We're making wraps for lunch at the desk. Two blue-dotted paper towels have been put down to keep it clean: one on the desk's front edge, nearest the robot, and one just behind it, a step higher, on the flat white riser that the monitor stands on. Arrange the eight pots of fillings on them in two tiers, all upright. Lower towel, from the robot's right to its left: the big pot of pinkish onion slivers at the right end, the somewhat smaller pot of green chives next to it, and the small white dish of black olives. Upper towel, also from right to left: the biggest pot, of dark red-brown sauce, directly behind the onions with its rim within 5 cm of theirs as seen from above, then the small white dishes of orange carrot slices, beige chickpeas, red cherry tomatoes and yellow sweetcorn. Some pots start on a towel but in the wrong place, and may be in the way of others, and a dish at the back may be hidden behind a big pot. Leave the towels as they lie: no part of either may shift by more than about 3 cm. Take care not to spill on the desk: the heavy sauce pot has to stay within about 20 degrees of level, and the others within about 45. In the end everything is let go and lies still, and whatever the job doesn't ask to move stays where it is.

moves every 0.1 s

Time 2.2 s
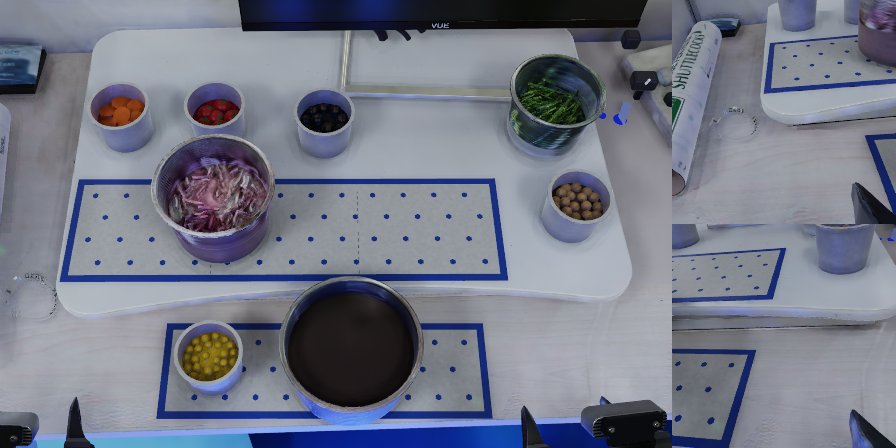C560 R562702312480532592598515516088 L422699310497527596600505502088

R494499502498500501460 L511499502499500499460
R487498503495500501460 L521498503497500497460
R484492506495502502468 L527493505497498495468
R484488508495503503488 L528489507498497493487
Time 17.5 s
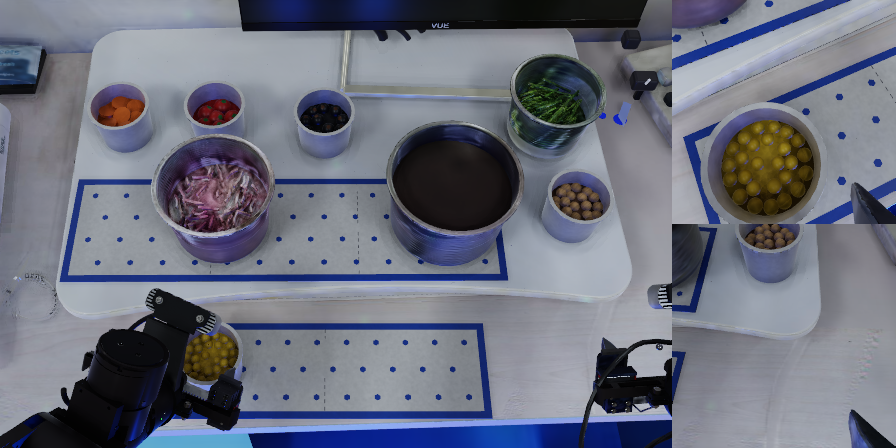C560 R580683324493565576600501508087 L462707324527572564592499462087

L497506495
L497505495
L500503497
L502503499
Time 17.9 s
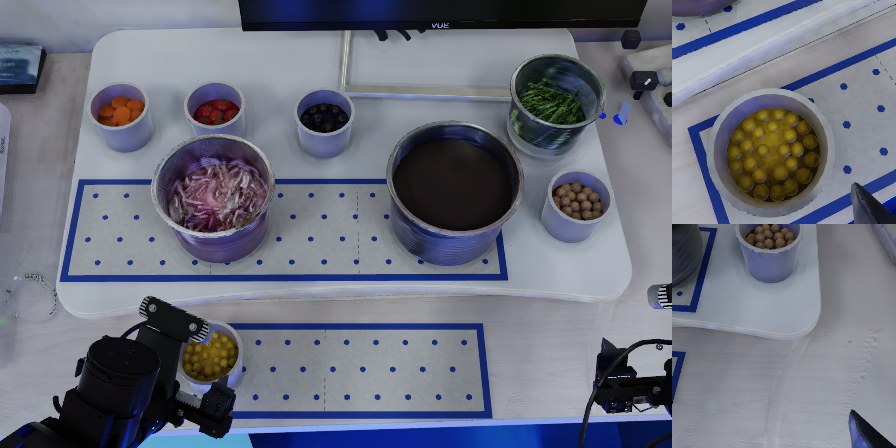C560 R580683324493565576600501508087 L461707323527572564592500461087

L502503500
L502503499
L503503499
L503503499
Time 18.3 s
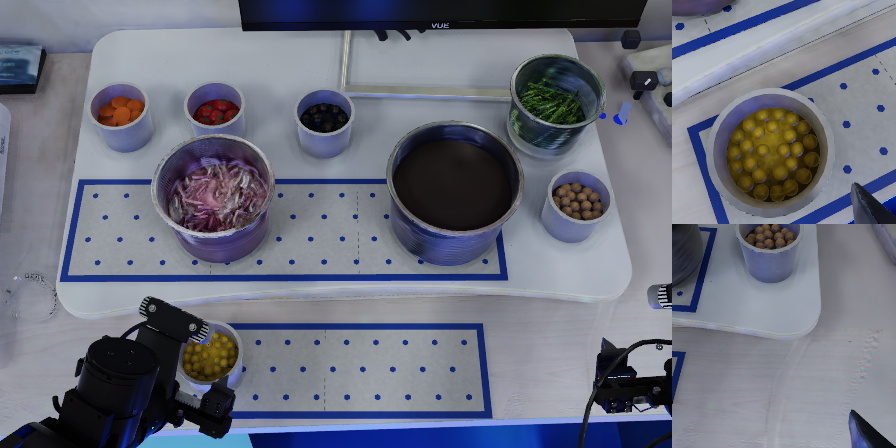C560 R580683324493565576600501508087 L461708323528571564592500461087

L502502500
hold
hold
hold
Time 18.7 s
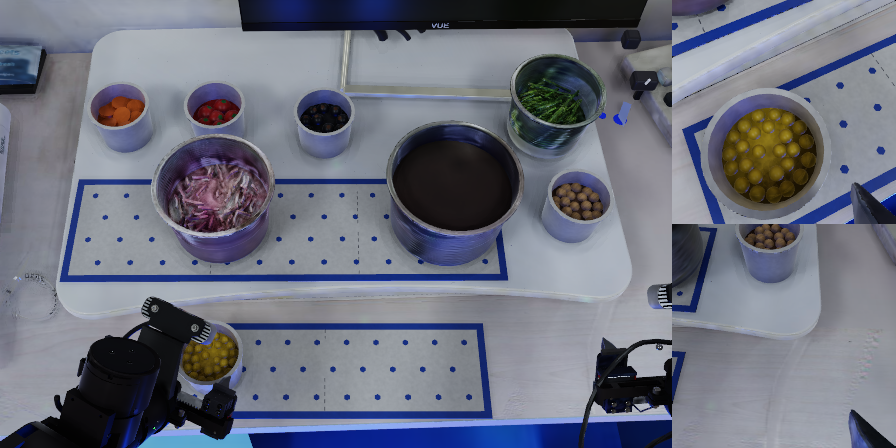C560 R580683324493565576600501508087 L461708323529572564592499460087

hold
L503507505
L506514510
L507518513
L508518515
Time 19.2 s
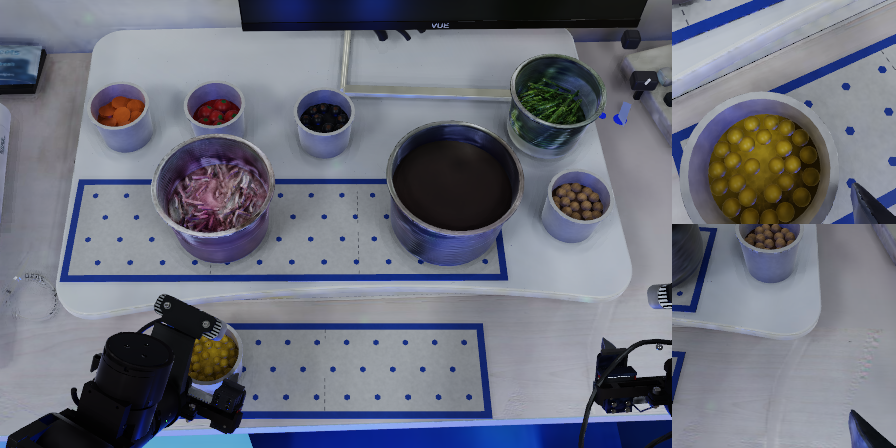C560 R580683324493565576600501508087 L463714327528573563592499460087

L508513516
L507508516
L507502515
L506501513
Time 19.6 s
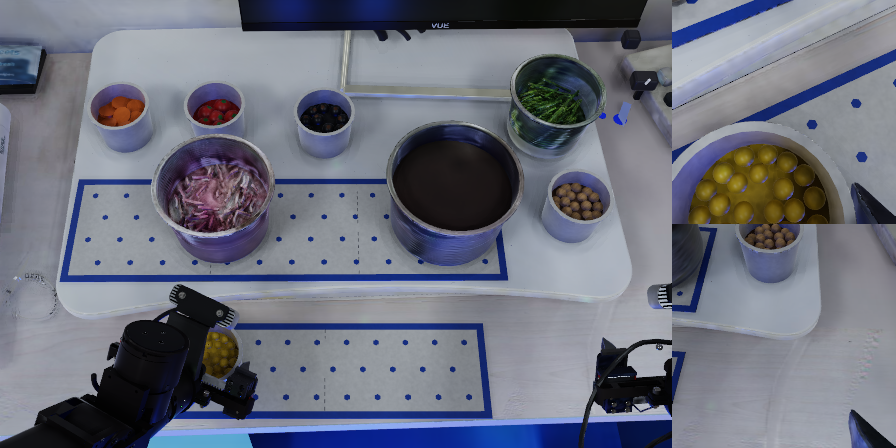C560 R580683324493565576600501508087 L465718332528572563592499460087

L503499508501501500468
L502498504501500500468
L501498502501500500478
L501498502501500500478
L501498501500500500478
L501492502
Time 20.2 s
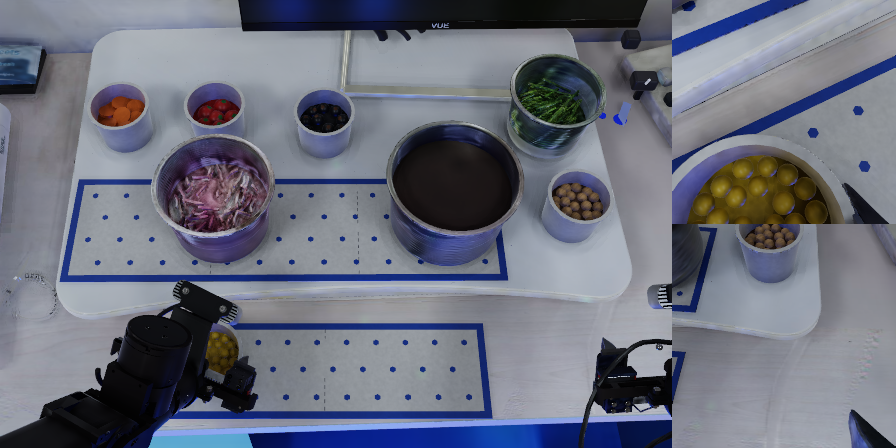C560 R580683324493565576600501508087 L466718333528573563591500459078

L500487501
L500479501
L499474502
L497473502
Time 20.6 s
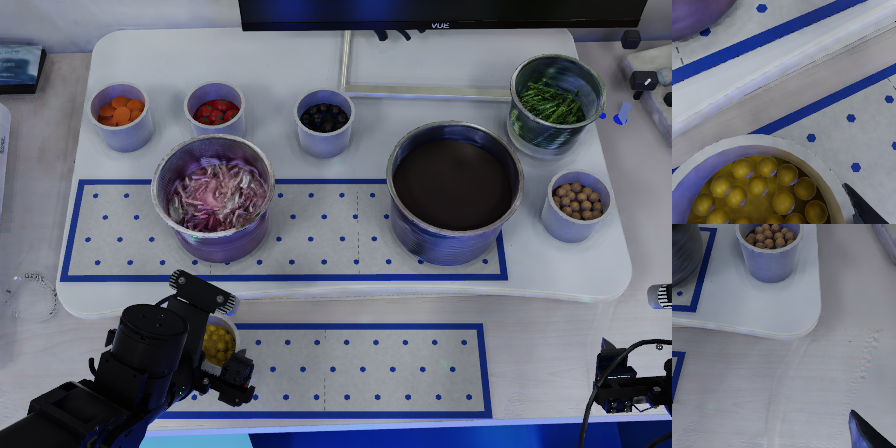C560 R580683324493565576600501508087 L465712333528573563591500459078

L495474502
L496484501
L499492501
L500497500
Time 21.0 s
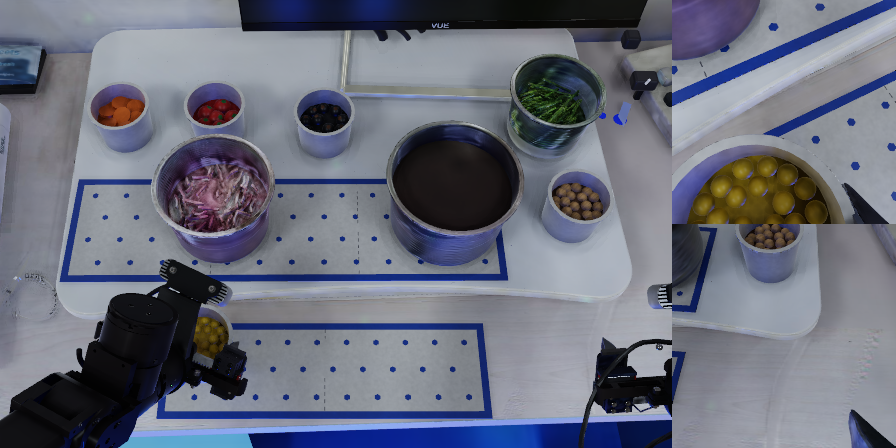C560 R580683324493565576600501508087 L464708333528573562591500460078

L501496502
L501495502
L501495502
L501496502
L501497502
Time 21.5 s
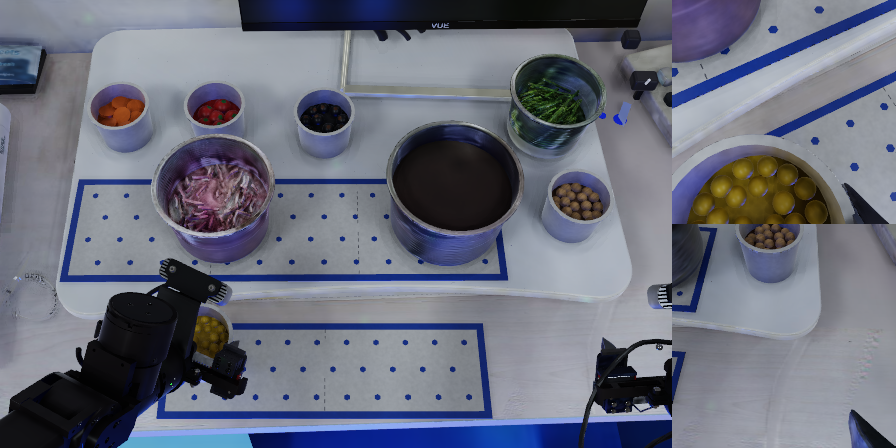C560 R580683324493565576600501508087 L464707333528573562591500459078

L501498501
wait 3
L493491503501499500490
L486482505
L478480511500497500490
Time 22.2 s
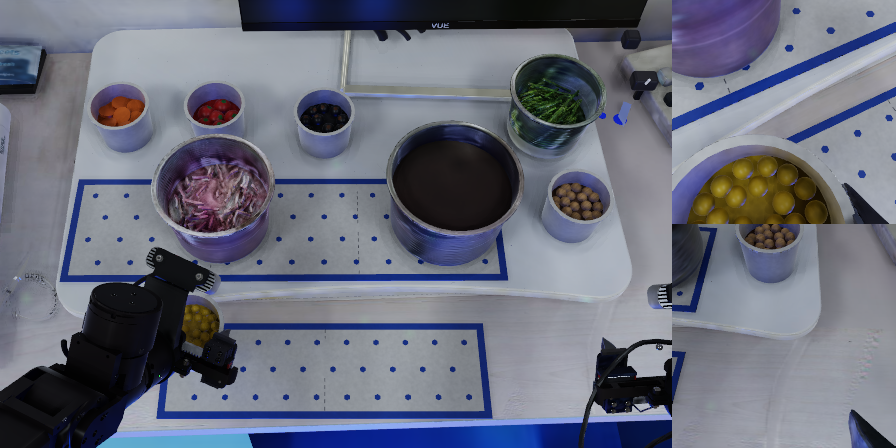C560 R580683324493565576600501508087 L461702335528571565592500461078

L474485513
R501500511500501501460 L473494516498498501490
R502500523500502501460 L474499519498498501490
R504498534501503502469 L476503523
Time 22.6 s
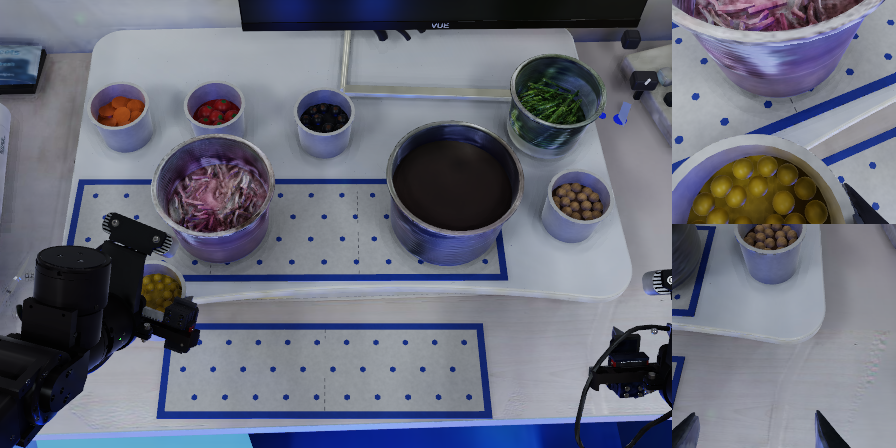C560 R579685328492567574600503508051 L450698343525571566594500465078

R505495538501505502488 L477504524498499500490
R505495539501505502500 L479503526499498500490
R505495539501506502500 L480502526
R505496539501506503500 L480501528499499500490
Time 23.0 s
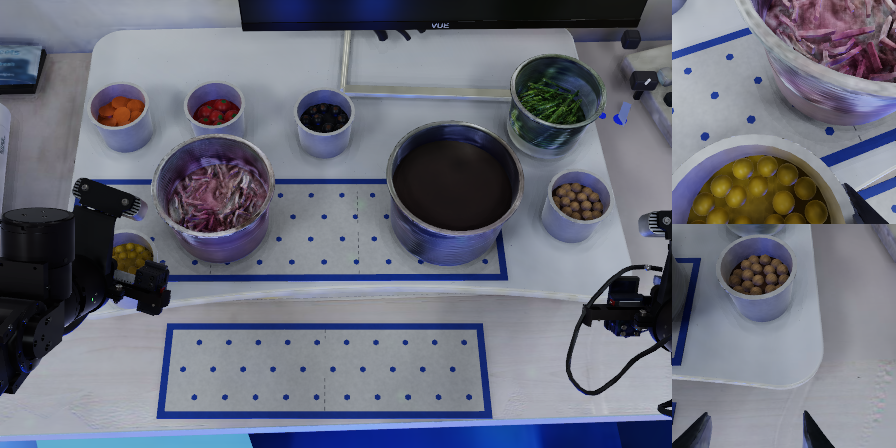C560 R580685343494568573600507502043 L441698354522572566595500469078

R505496539501507503500 L480501528499498500490
R506496539501507504500 L481502528
R506496539501507504500 L482504527499499499490
R505497538501507504500 L482506526499499499490
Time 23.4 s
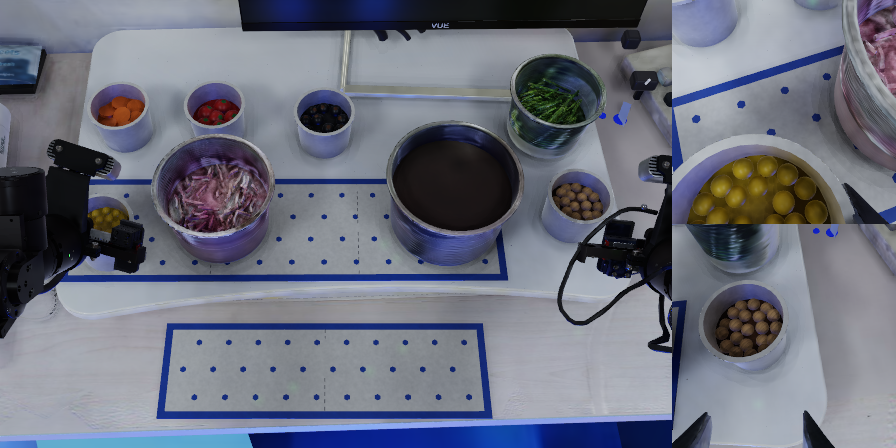C560 R581685357495568573599512495043 L433698365520572567596500472078

R504497538501507503500 L483507526
R505497538501507503500 L487509522499500500490
R505496538501507504500 L490512516
R505496538501507504500 L495513508
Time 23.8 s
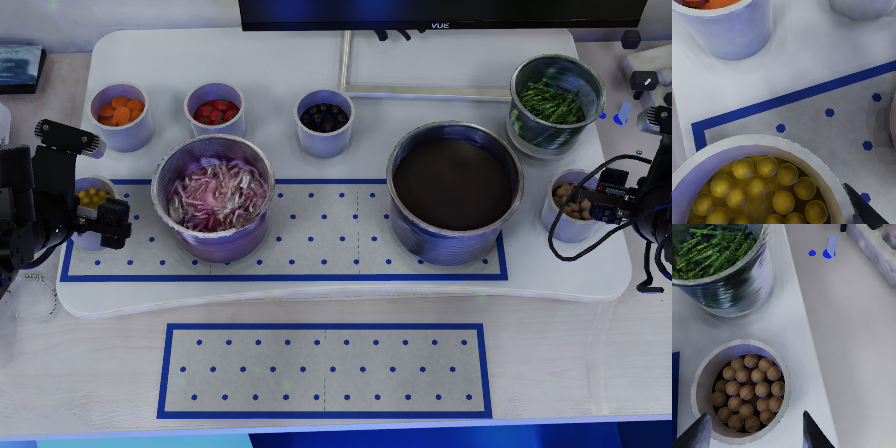C560 R582685372497569573598518487043 L427702373519572567596500473078

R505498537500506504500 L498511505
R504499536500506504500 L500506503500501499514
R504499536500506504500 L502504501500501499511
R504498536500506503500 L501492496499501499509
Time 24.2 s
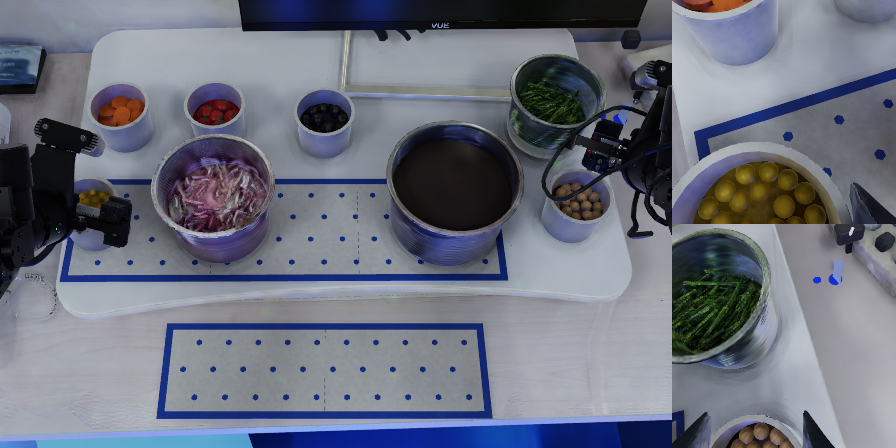C560 R583685386498569573595523481043 L427702375519571568596500473087

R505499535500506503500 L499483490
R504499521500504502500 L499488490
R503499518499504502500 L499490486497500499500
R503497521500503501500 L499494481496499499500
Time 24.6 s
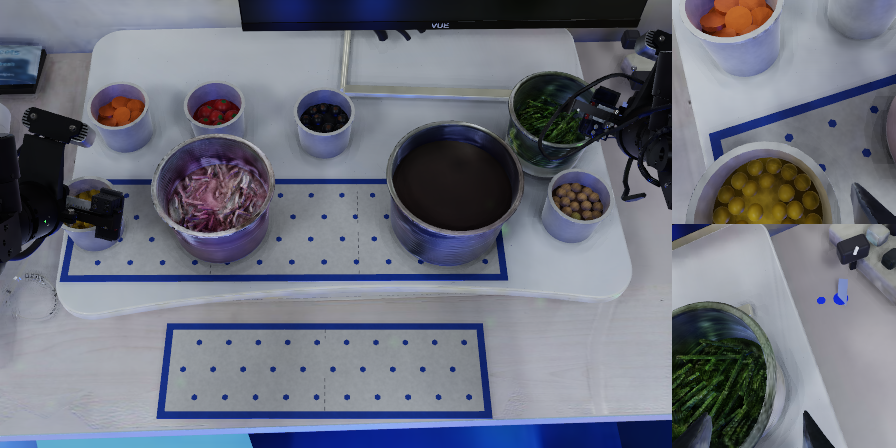C560 R584685396498569572594526477043 L426695373519570569596500473087

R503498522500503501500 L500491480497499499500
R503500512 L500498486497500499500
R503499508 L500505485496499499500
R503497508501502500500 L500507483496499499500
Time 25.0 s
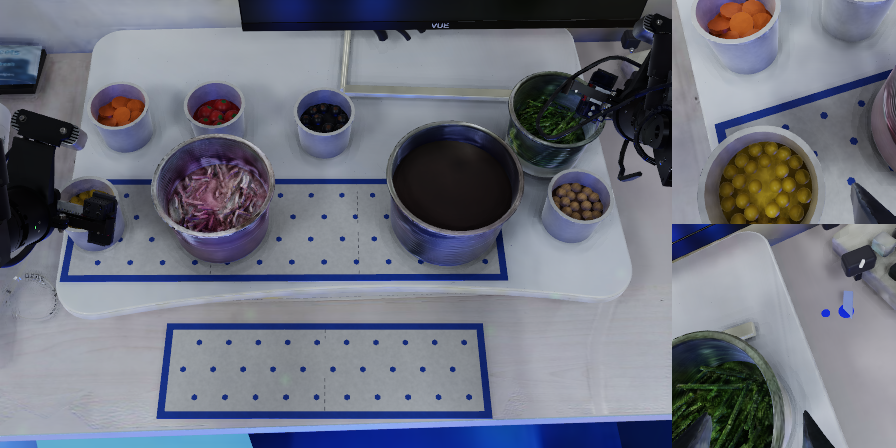C560 R584686401498569572593528475043 L426691369519569569596501473087

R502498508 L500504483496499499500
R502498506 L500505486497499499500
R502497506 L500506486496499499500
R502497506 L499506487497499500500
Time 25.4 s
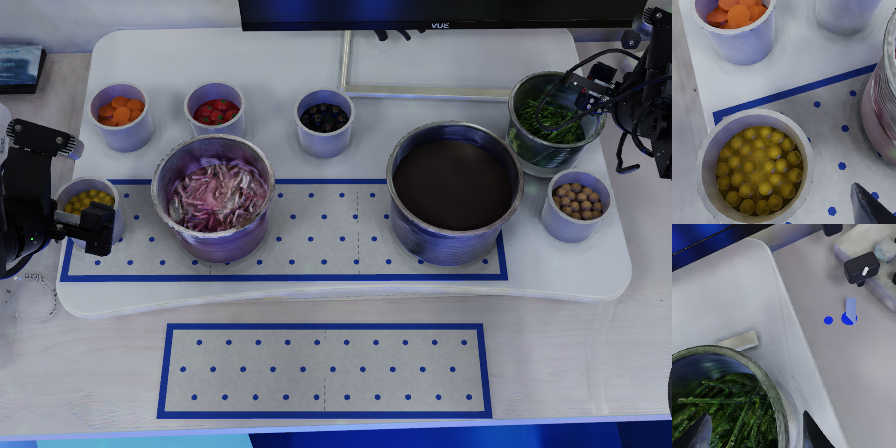C560 R584686404498569572593528475043 L427690365519569570596500474087

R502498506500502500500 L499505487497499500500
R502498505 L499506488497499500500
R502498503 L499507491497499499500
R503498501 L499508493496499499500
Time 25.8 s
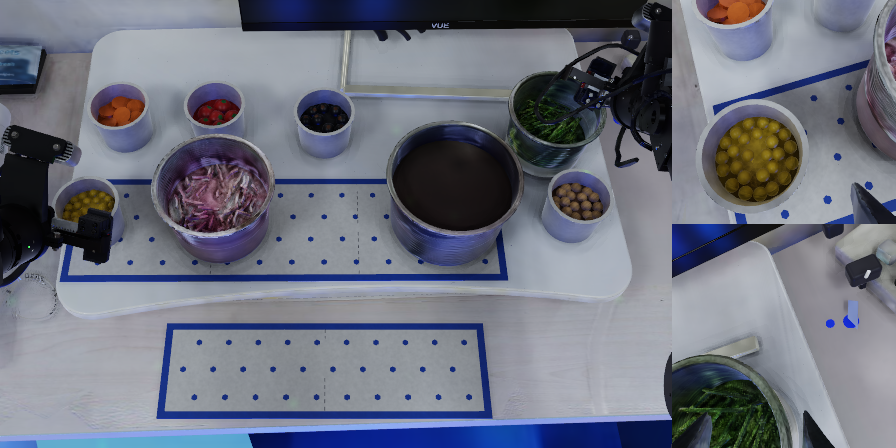C560 R584686405498569572592529474043 L427689363519569570596500474087

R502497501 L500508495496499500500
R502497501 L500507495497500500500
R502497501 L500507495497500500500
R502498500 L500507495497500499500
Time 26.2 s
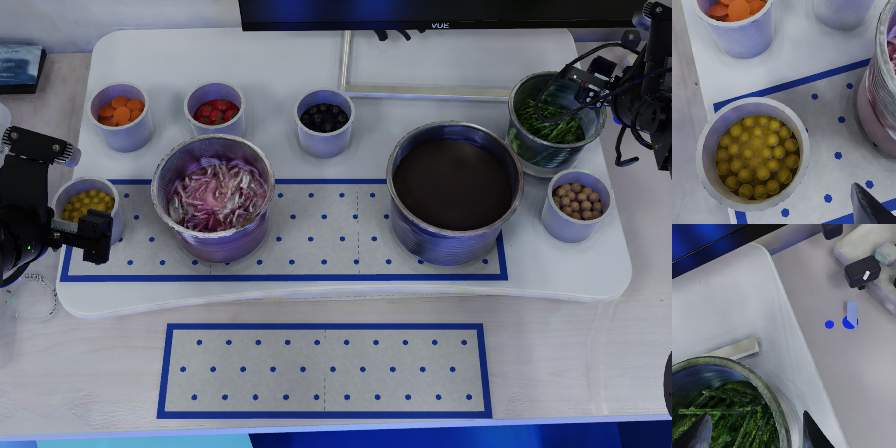C560 R584686406499569572592529474043 L426690363518569570597500474087

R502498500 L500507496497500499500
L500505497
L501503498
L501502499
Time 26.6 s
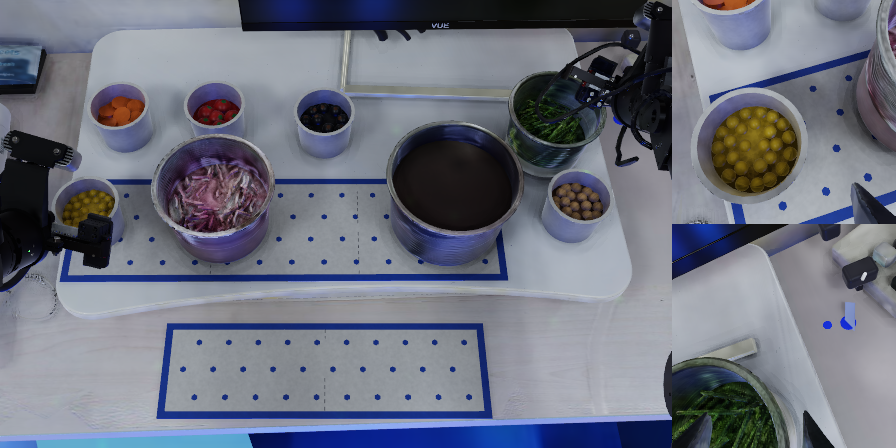C560 R585686406500569572592528473043 L426691362519571568597499474087

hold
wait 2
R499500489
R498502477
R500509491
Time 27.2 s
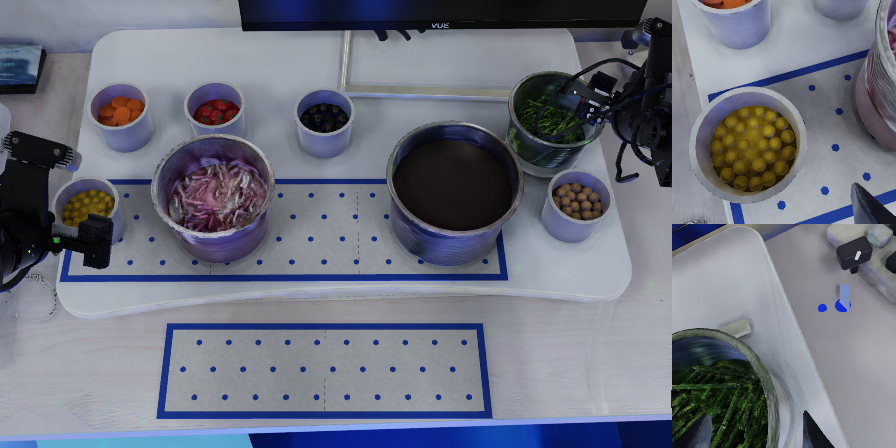C560 R584687401500570571592528473043 L426691362519571568597499474087

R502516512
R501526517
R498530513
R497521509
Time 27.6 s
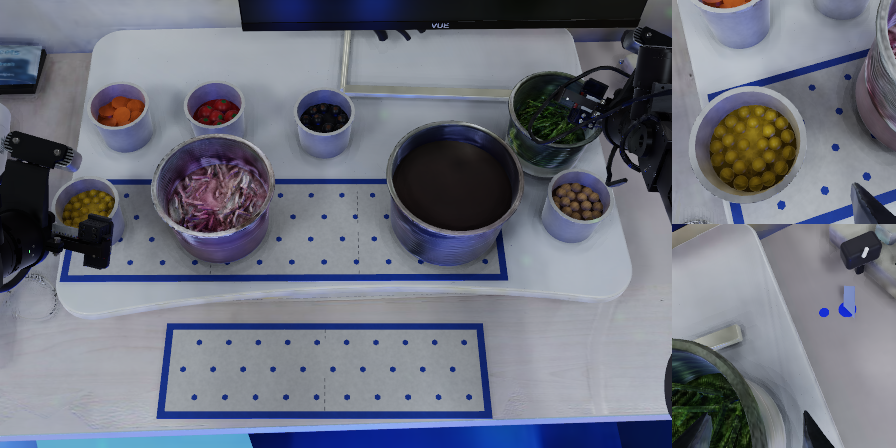C560 R585695405500569572592528473043 L426691362519571568597499474087

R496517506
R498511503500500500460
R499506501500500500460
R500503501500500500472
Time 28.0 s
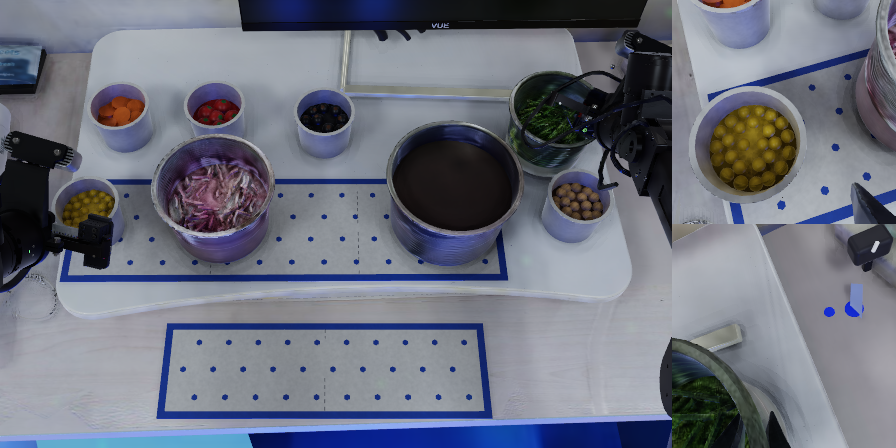C560 R584698406500569573592528474012 L426691362519571568597499474087

R500503500500500500489
R500504500500500500489
R500504500500500500489
R500497499
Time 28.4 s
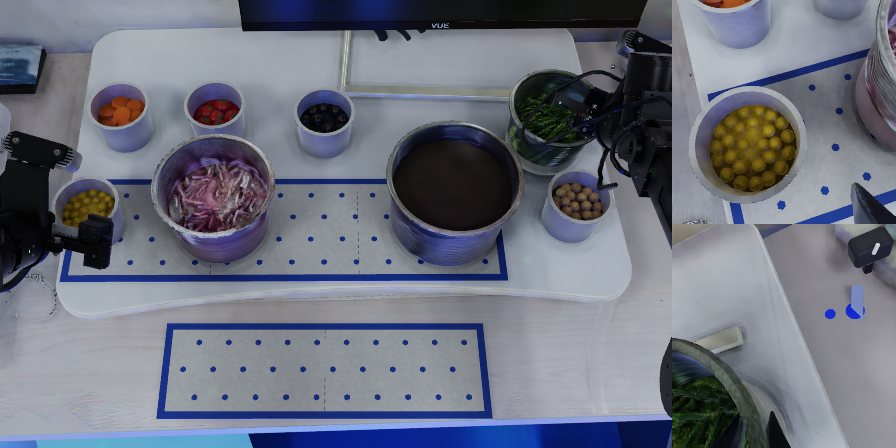C560 R584698407500568573592529474012 L426691362519571568597499474087

R500491499
R500482499
R499472502
R499467504501498500490
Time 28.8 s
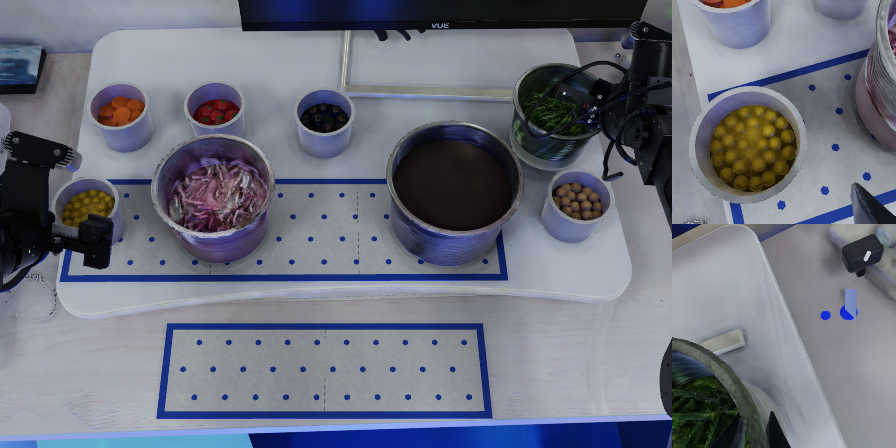C560 R584692406501570572592527472012 L426691362519571568597499474087

R499467503
R498481501
R497493500
R497498501
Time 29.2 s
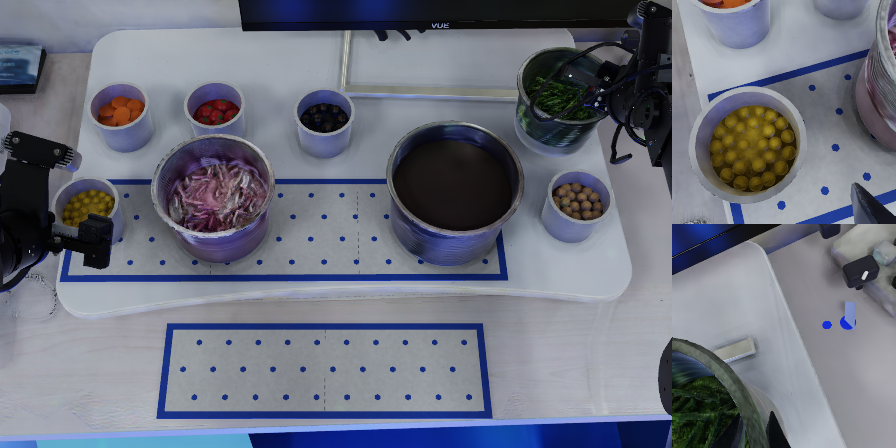C560 R584687406501571571592527472012 L426691362519571568597499474087

R497495502
R497493502503498501490
R498494502
R499495502
